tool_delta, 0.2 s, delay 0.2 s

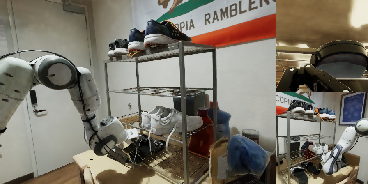R -33 488 860, 37 82 43, -76 0 65, 84. Camera 524, -1 12 99, 100 7 0

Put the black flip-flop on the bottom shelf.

R498499501500499500461
